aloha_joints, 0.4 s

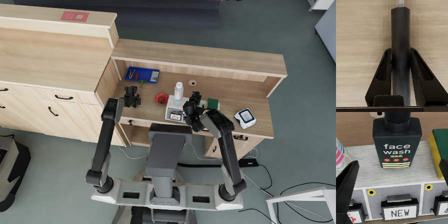R joints 34 128 -59 -46 -43 17, 472 -155 173, 89 -20 -41, -22 -97 0, 94. L joints -7 156 -108 -4 2 1, 584 254 21, 62 -6 -78, -10 -99 0, 20. Camera -152 -27 1104, 51 3 -86, 6 -100 -1
[-0.121, 2.716, -1.883, -0.061, 0.039, 0.010, 0.19, 0.585, 2.237, -1.027, -0.810, -0.746, 0.293, 0.89]

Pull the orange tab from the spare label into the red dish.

[-0.114, 2.663, -1.760, -0.149, 0.035, 0.015, 0.00, 0.585, 2.237, -1.027, -0.810, -0.746, 0.293, 0.89]
